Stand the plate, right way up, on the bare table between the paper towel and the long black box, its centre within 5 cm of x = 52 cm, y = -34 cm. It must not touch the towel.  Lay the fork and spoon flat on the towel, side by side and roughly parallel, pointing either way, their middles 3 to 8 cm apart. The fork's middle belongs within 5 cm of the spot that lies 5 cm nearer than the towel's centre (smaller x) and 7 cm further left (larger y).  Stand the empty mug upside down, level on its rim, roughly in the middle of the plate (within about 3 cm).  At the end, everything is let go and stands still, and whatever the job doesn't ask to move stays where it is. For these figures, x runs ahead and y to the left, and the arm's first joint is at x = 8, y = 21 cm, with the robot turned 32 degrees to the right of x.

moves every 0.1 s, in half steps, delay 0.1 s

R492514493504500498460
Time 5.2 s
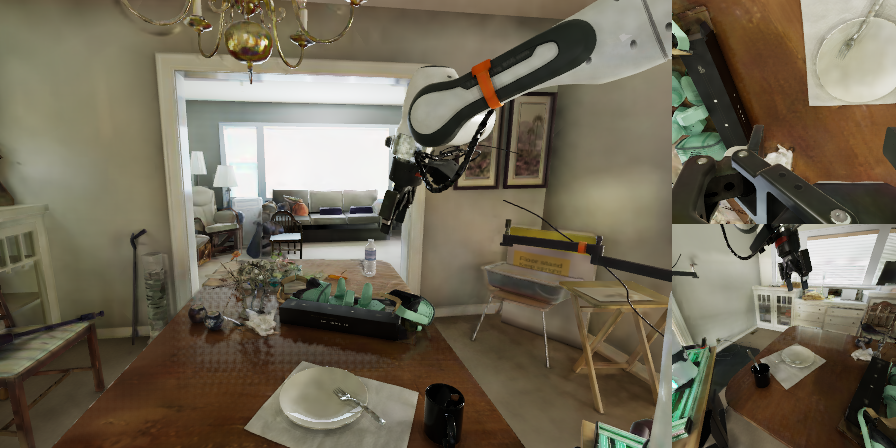C510 R534541440484596525449514415088e623464334

R486528485507498495460
R465568464516496488460
R447600447526496483460
R433628432532494479462
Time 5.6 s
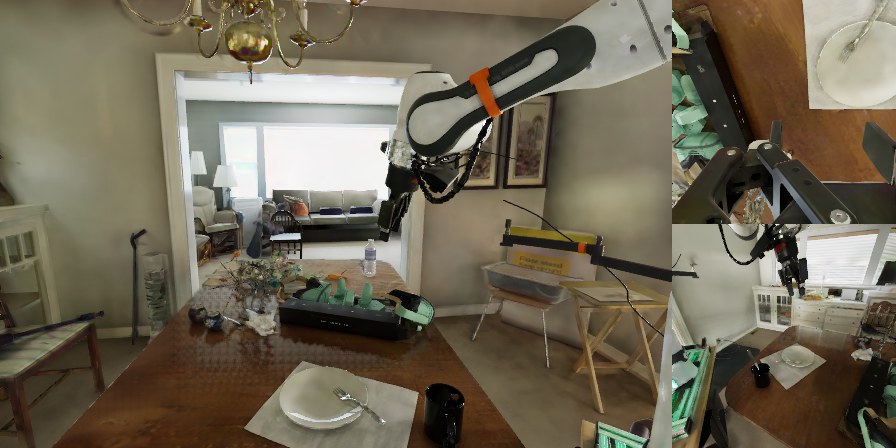C510 R531547437489595530452521415053e621464334

R427642426535492479472
R429646427535492479482
R433646432535494479493
R433644436535494479500
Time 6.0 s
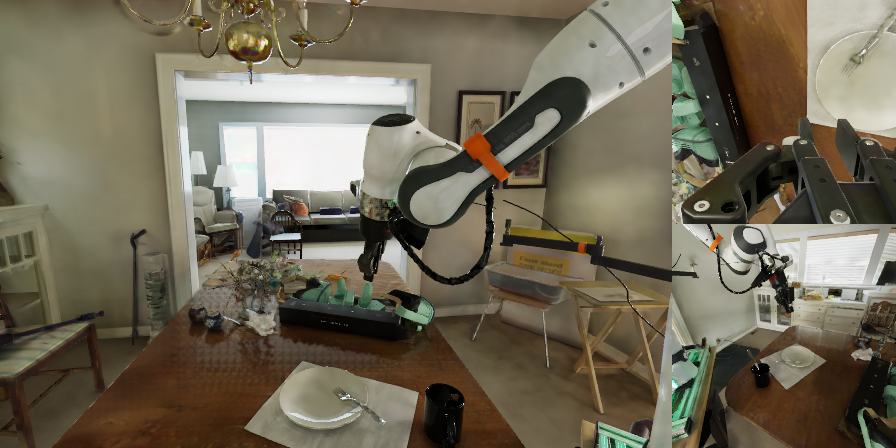C510 R519569424499588547461543419025e611464336

R427642438534494480500
R422644439532494479500
R422642442533494478500
R413638443535496479500
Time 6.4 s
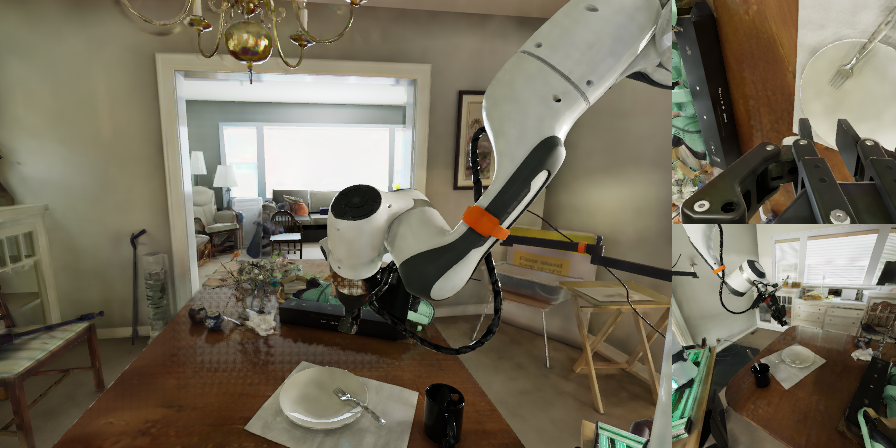C510 R511589413505580560470559425025e598466343

R404638443536496477500
R400642441538496478500
R398646440538494478500
R409650450534496480500
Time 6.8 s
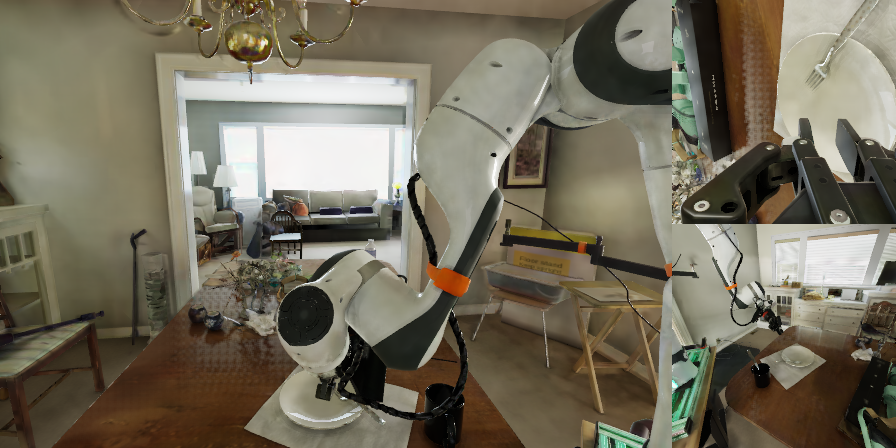C510 R499611400512565575484576437025e573480353

R420650463530498483500
R443634495522500490500
R463618520515502495500
R477584533510502499500
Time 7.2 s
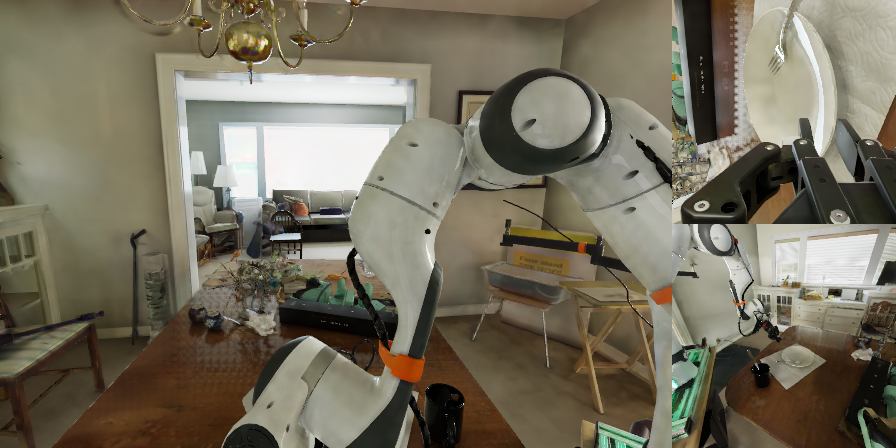C510 R492632394514556582491583445025e553497355

R485552535507504499500
R486522524506502501500
R486504513
R489496507
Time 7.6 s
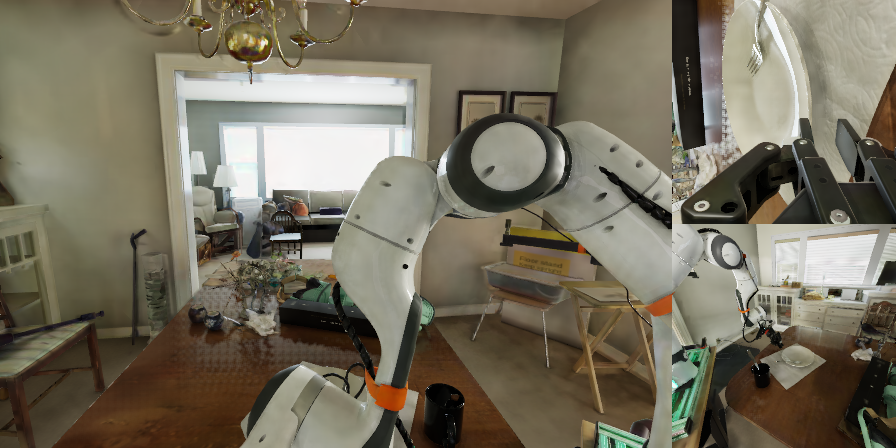C510 R491640398515555582491584446025e548505356

R491494504
R493494505
R495496504
R498498503
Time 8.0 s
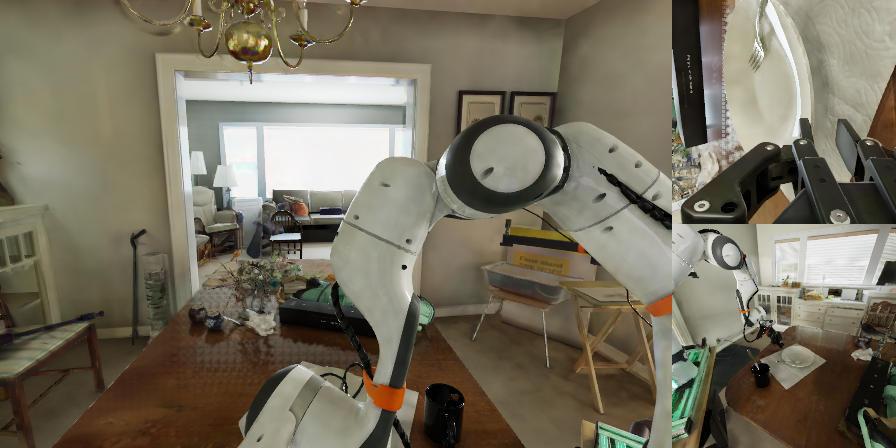C510 R490639398515554583491584447025e548505356

hold
hold
hold
hold
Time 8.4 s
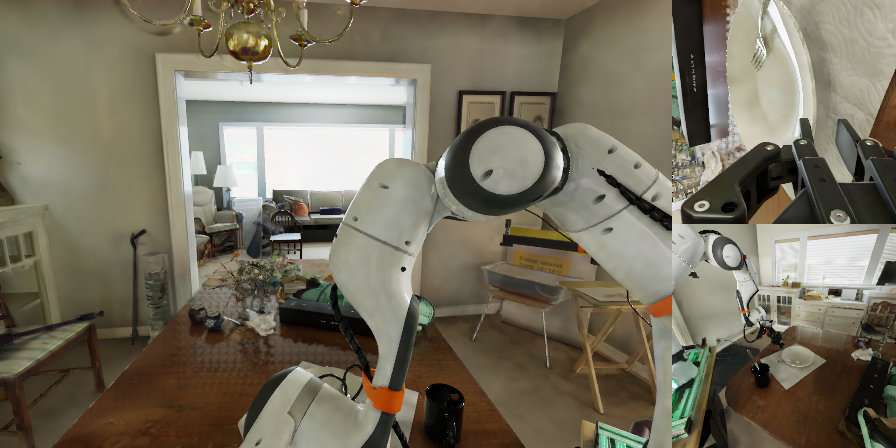C510 R490639398515553583491585448025e548506356

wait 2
R499502502
R497506505
R498514515
R498522524
R500524532
R503524536
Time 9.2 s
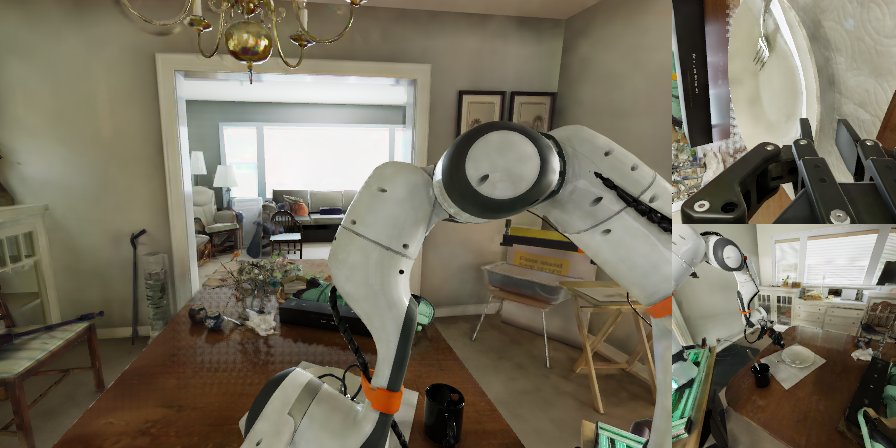C510 R490640402515552584491586449025e547507357

R503522539
R503520539
R503518536492500502500
R504518534492500502500
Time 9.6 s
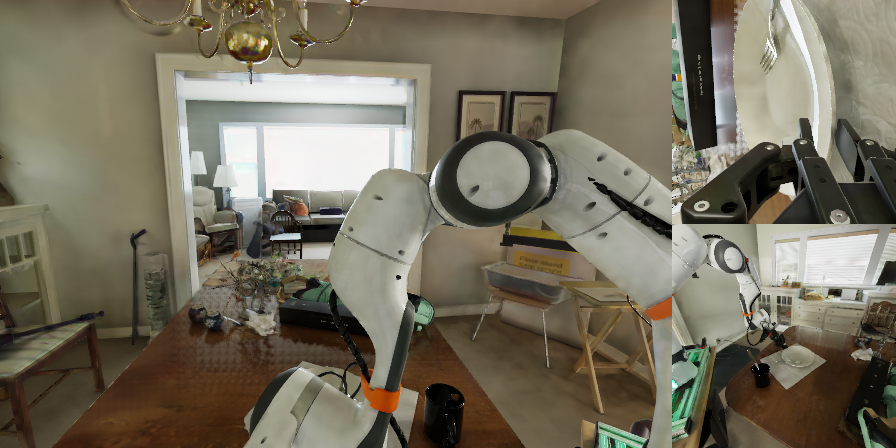C510 R491641407516550585492587451025e547508358

R502516524490500501500
R501514519493500501500
R500512512493500501500
R500510509493498501500
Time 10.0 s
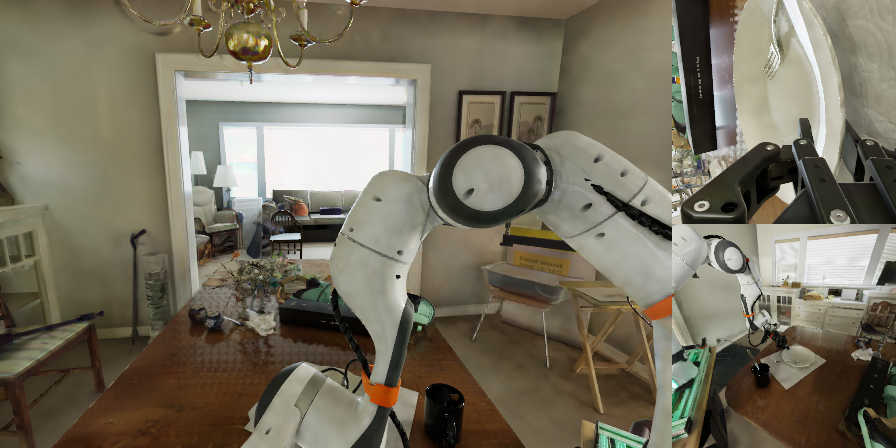C510 R491642410516550585491587451025e547509359

R499510506493498501500
R499510506493498501500
R500510504493498501500
R500508504493500501500
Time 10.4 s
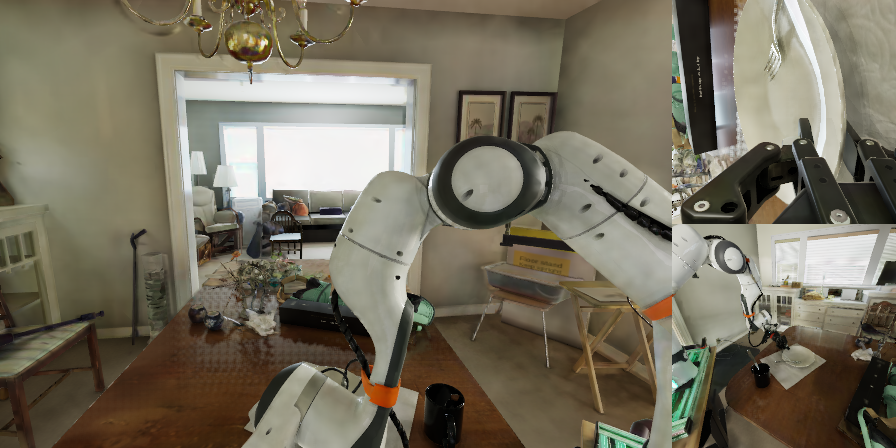C510 R491643411516550585491587451025e547509359

R500508504493500501500
R499506502493500501500
hold
R498498495
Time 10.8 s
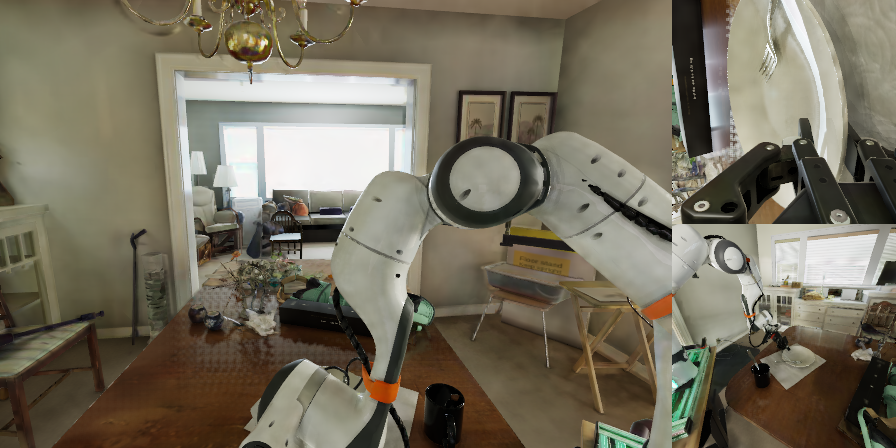C510 R491644412516552584490585449025e547509361

R498496495
R498496495
R500494496
R503494499
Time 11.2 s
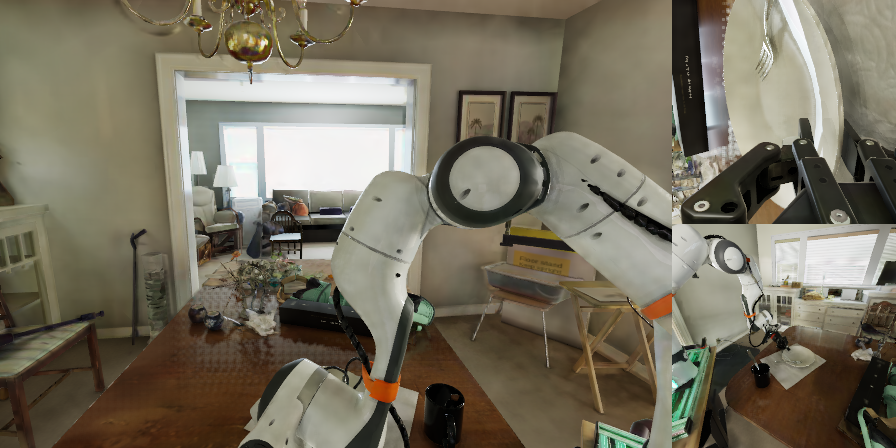C510 R491644411515553583490585447025e547509361

R504494500
R503496502
R504496500
R504498500
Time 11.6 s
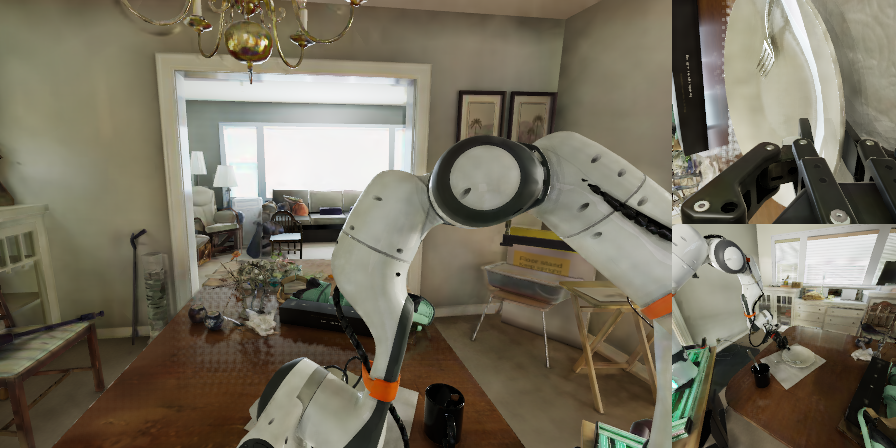C510 R491644411515553583491585448025e548509361

R504498498
R504498498
R504498498
R505498498
R505500498
R505500498
R505500498
R503498499
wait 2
